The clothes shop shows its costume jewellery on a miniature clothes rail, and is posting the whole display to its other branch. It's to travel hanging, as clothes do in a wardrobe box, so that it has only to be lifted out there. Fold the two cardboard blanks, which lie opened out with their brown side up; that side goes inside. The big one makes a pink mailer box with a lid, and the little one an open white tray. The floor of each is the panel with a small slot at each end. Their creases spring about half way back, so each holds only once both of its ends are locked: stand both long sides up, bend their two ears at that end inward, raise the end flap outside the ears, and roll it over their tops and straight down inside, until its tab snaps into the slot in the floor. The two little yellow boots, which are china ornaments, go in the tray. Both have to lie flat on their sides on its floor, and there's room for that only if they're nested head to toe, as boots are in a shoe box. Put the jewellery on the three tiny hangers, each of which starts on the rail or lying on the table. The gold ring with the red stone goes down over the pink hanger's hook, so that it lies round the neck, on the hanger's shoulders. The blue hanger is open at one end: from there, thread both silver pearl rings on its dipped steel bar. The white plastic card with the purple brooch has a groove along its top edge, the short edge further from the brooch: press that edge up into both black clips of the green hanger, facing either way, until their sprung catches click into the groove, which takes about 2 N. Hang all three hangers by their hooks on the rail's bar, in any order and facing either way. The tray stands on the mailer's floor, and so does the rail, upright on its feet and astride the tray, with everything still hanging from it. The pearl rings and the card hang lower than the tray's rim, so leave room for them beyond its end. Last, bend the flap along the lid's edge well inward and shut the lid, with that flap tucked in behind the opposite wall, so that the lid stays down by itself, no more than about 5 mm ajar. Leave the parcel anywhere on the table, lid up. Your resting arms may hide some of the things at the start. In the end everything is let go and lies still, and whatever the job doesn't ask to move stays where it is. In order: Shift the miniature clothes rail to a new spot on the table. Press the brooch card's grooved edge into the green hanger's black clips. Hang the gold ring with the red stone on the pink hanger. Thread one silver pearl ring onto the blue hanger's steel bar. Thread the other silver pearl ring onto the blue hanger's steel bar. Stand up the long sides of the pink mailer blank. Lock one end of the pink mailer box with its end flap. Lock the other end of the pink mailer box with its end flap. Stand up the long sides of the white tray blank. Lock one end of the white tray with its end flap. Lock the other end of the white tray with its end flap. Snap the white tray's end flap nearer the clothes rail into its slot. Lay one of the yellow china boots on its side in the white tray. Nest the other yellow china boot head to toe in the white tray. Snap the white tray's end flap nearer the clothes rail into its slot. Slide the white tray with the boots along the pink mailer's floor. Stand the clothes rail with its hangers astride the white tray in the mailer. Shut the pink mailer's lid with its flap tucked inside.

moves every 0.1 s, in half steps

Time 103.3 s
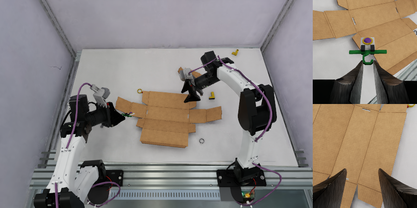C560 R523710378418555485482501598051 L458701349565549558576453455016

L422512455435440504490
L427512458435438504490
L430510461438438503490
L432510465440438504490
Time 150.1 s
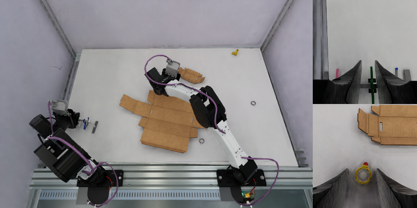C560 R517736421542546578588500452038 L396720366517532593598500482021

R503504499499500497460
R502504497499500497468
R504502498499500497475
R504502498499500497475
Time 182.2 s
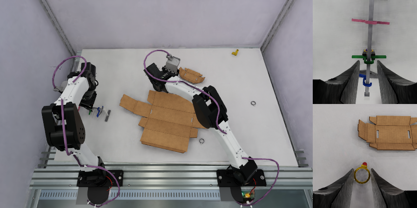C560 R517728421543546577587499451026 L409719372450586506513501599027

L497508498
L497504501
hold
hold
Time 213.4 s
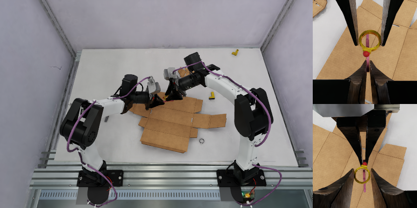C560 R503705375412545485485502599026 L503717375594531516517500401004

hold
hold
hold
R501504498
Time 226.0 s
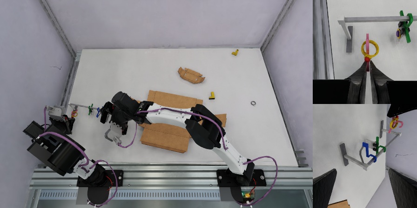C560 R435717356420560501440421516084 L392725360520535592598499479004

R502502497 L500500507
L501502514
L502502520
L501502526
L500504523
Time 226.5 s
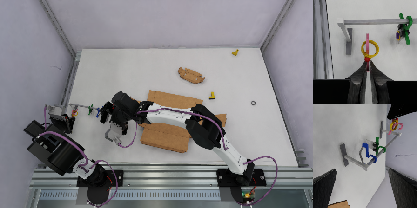C560 R435717356420560500441421516084 L392725361520534592598499479004

L499506522
L496504523
L497504521
L498504524
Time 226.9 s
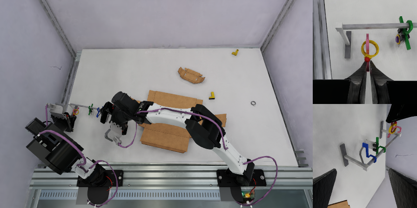C560 R435717356420560500441421516084 L393725363521534592598499478004

L497502526
L498502524
L495502520
L492500514
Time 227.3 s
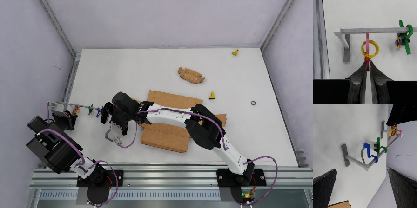C560 R435717356420561500440422516084 L394726365521535591598498478004

L491502511
L491502511
L493502512
L494502510
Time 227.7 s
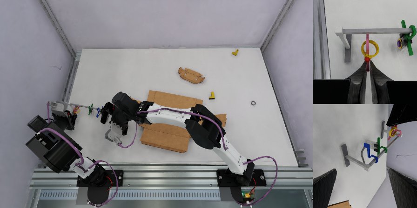C560 R435717356421561500440422516084 L393726366520535591598498479004

L496498507
L495496504
L497498501
hold
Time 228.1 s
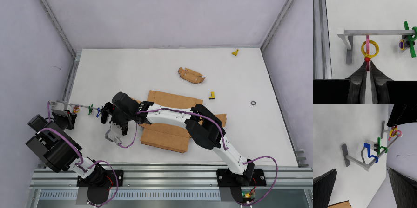C560 R435717356421561500440422516084 L392726367519535592598499480004

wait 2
L501496505
L503496511
L504496514
L502496517
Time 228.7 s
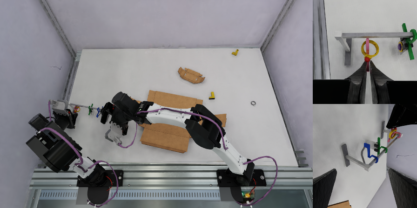C560 R435717356421561500440422516084 L394726368520535591598499479004

L499496518
L498496520
L495494516
L491492511
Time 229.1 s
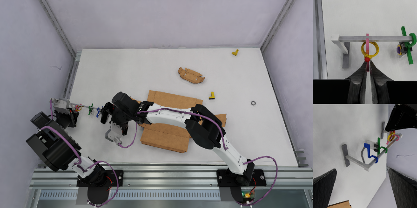C560 R435717356421561500440422516084 L395727369520536591598499479004

L490494508
L492494507
L492494507
L492492507
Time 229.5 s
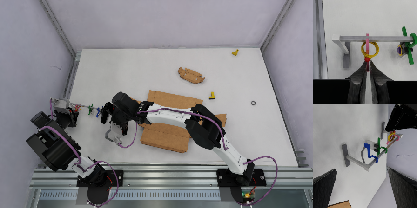C560 R435717356421561500440422516084 L394726369520536591598499480004

L492494507
L494494506
hold
hold
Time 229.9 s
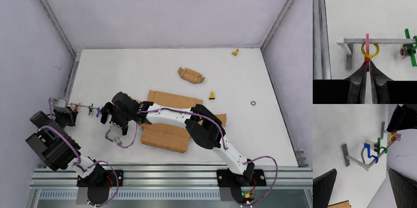C560 R435717356421561500440422516084 L393726370519535592598499480004

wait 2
L501500503
L503500506
L503498511
L502500513
L500500512
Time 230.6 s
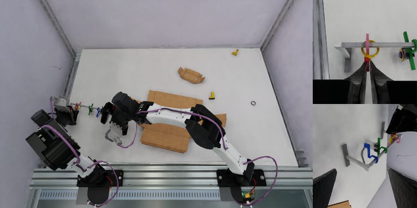C560 R435717356421561500440422516084 L394726372520535591598499479004

L498502511
L499502506
L498502503
hold
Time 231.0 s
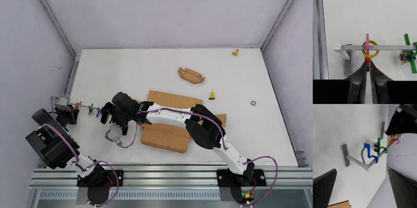C560 R435717356421561500440422516084 L394726373519535591598499479004

hold
hold
hold
L498504499503502499497
L500508500505502499497
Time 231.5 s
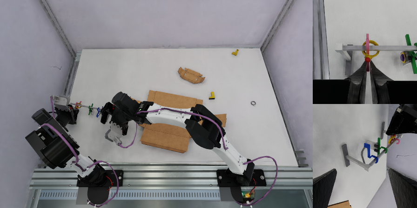C560 R435717356421561500440422516084 L394726373519535592598500480004

L501512498508502498497
L504512498509504496497
L510508494508504498497
L513508489505504496497
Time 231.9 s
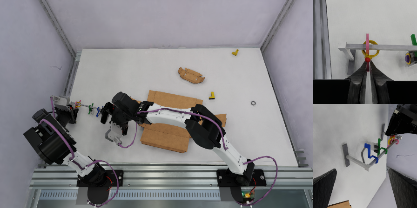C560 R435717356421561500440422516084 L393727375519532593598502480004

L514506485503504495514
L514506485501504494511
L514510485500504493509
L514512485500502493500
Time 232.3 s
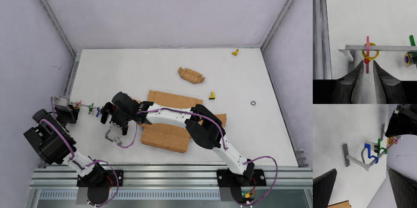C560 R435717356421561500440422516084 L393727375520530593598502478014

L511512485497502494500
L509510489
L503504495
L503504495
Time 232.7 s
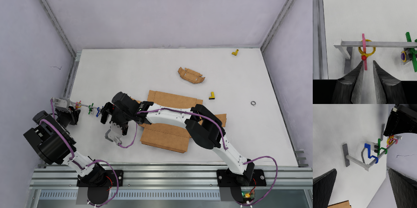C560 R435717356421561500440422516084 L394727374521530593598501478014

L502504497
L502504497
hold
hold
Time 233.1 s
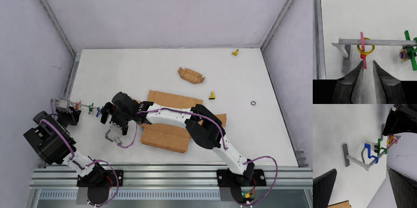C560 R435717356421561500440422516084 L395728373522531593597498478014

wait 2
L499496502
L496496502
L496496502
L498496503
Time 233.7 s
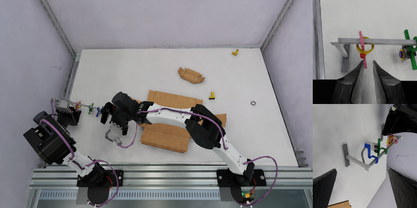C560 R435717356421561500440422516084 L395728373522531592597498478014

L497496501
L494486490
L492476479
L491468467
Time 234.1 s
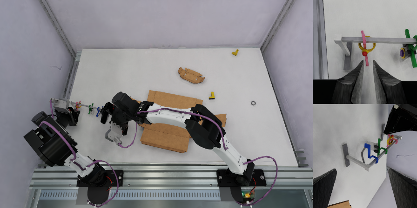C560 R435717356421561500440422516084 L393726371520531593598500479014

L494466462
L503480471
L507494483499504495500
L509500496499506495500
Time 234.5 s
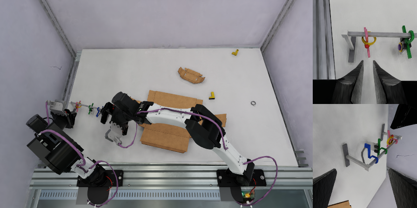C560 R435717356421561500440422516084 L392723367519531593598501480014

L507500500500504496500
L506500501
L503498502
hold
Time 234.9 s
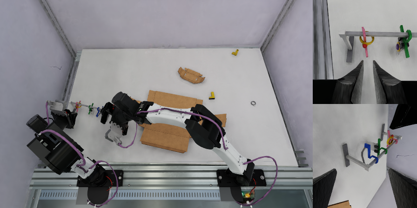C560 R435717356421561500440422516084 L393723367520531593598500479014

hold
hold
hold
hold
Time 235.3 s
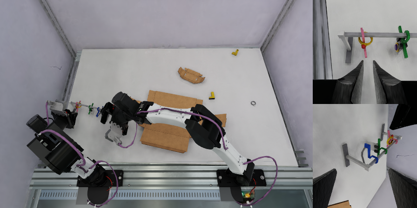C560 R435717356421561500440422516084 L393723367521531593598500478014

hold
hold
L496498502
L496498502
L496498502
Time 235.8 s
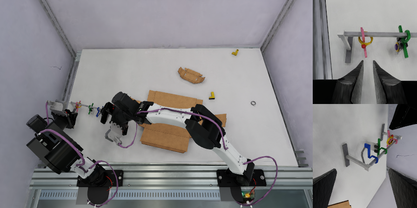C560 R435717356421561500440422516084 L393723367521531593598499478014

hold
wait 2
R500464500 L499460502
R502426501 L499422502
R535418520493512500500 L500386500
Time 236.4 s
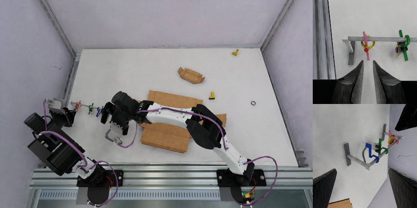C560 R436715356422562499439423517084 L392717368521530593598501478014

R562414541489526503500 L505372496
R608446565481542501492 L550408494484502491500
R640488589473556496492 L588450496470506480500
R656522598467564492489 L639488500455508474506
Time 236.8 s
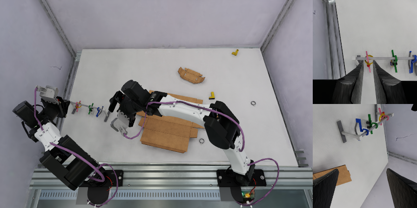C560 R451703363421561508444423531077 L396698370523530593597504475015

R658534599465568493495 L665506504445510475506
R655528588467568497491 L668506498444502481508
R654512581468570502494 L660498492444496488500
R656504575470570503491 L649496483449490496507
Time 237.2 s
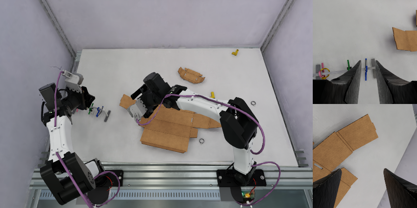C560 R476707374428566521455433559067 L426695373537546580592490463023

R657502573471570506495 L641496481452486502505
R660510568471570506491 L637510476458484508507
R666524557468570507494 L635520475462482513500
R668532550466570506491 L632528473470480515506
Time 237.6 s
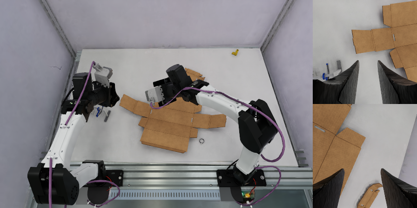C560 R498705383433567534477438575059 L450693370541559570590485460029

R669534543466570506494 L626530474476476518500
R671532537467572509491 L623524472484474519506
R673534529466572510494 L622514474491474520500
R674536519468572511491 L623508472501476519505
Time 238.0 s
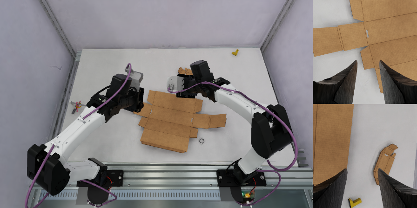C560 R527707389445569547511450586048 L479698363537571560590488459036

R674536516467572513494 L622506469507476516500
R672538508469572514494 L622510462513478514500
R670538502468572516500 L619512458515478514500
R670540495468572519500 L619518456522480510500
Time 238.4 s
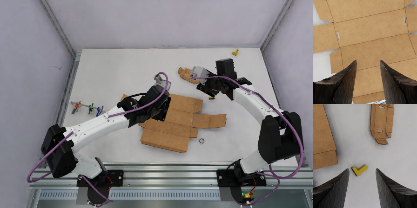C560 R555709392459572557545461581042 L503701354532573561591494458038

R667540488467572520500 L617528455526482506500
R666544481470572524500 L612532452531482502500
R660548476470572527500 L616526452534484497500
R654550470471572529500 L615506454538486487500
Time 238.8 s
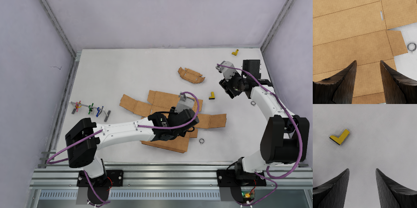C560 R583712390475575562575475561042 L522710342529570565590503457038

R646548467473572530500 L613490453539490481500
R636544466476568530500 L605480450539490477500
R627544465477566531500 L604476449537492476500
R619550467477562531500 L578496465533490480500
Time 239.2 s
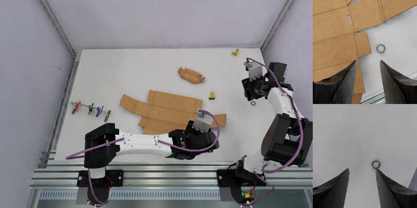C560 R606714385489577563594487532042 L539713331536560572589502454038

R612552471479562532500 L551518481526490483500
R574568485483542525500 L521542503520488489500
R540580498490526517500 L504560514517486491500
R511568509494510510500 L492578514515488495500
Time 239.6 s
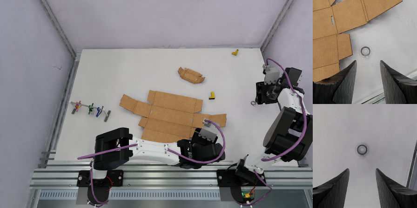C560 R618721380495580559599498511042 L545719328538554575589499455038

R501554510498504508500 L487590511513490498500
R500536512499502506500 L489560510513490498500
R502526513 L492526509512490495500
R501526510497502505500 L492498509513490494500
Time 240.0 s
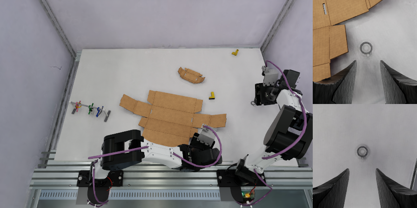C560 R618723381495580560599498511042 L545730328538555575589500455038

R500528507497502505500 L489490510513490494500
R500526504494502506500 L485494510513492498500
R500518504 L482496508512492500500
R499506502 L480498507511492502500
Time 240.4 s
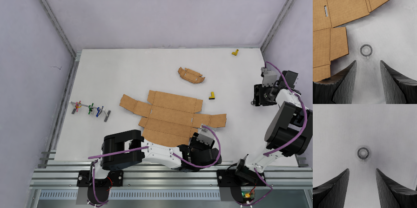C560 R618728381493581558599501510042 L545730329537552577590499457038

R501498503 L484494507509494501500
R502492504 L493490505507496500500
R502494504 L497490501
R501494503 L501490498
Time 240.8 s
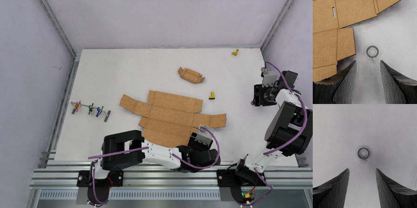C560 R618728381493581558600502510042 L543730331535550580591501459038

R501494503 L502494497
R501494503 L501494498
R502494504 L501496498
R503494502 L501496498
R502494504 L501496498
R501494503 L501496498
R499496502 L501496498
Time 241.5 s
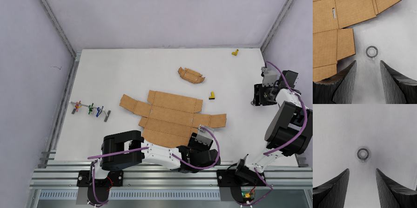C560 R618727382493581558600501510042 L543729330535549580591501459038

hold
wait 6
L508512510
L515520518
L517520519
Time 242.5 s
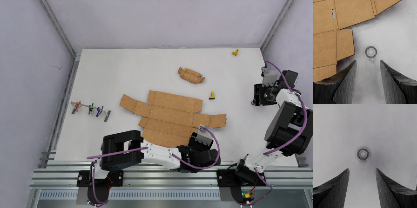C560 R618727382493581558600501510042 L544729330536549580591501459038

L523524520
L523530528
L524530530
L524524530
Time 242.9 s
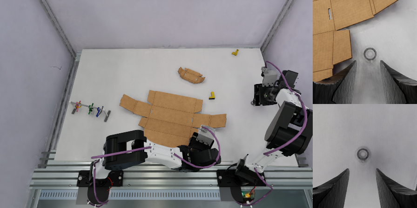C560 R618727382493581558600501510042 L545732332536550579591502458038

L523520528
L524522523
L522526522
L520528521
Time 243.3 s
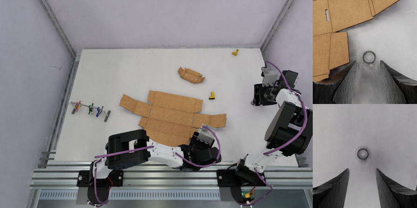C560 R618727382493581558600501510042 L546734333536549579591502458038

L517522519
L517514519
L515510518
L513510517
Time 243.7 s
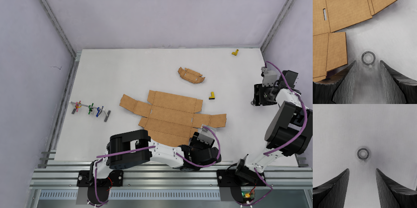C560 R618727381493581558600502510042 L546735333536549579590502457038

L513512517
L513512517
L510510515
L506508510
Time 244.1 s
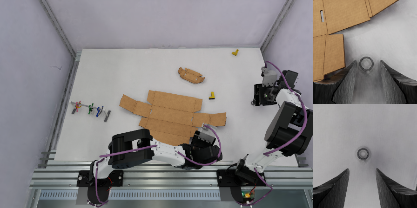C560 R618727381493581558600501510042 L548735335536549579591500458038

L501508503
L498508499
L497508498
L497508498
L497508498
L496508500
L496506500
L497506498
L496506500
L497506498
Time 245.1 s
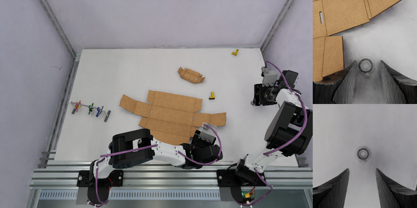C560 R618727381493581558600501510042 L549735335536548580591500459038

L497506498499500502462
L496506500499500502462
L494506499498500503474
L494506499498500503478
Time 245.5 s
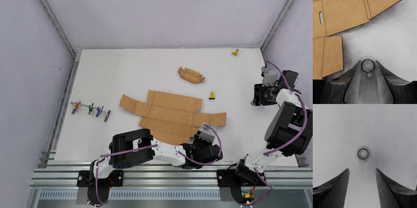C560 R618727381493581558600501510042 L549735335536548580591500459023

L494506499498500503478
L494506499498500503478
L494506499
L494506499
L494506499
L494506499
L496506500
L497504498
L498504499
L496504500
L498504499
L498502499
L497502501
L497504501
L498504499
L498502499
L497502501
L497486501
L498468499
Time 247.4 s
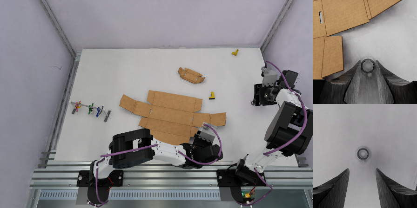C560 R618727381493581558600501510042 L549735335536549579591500459023

L497452498
L498436499
L500438500
L508438502503500490490
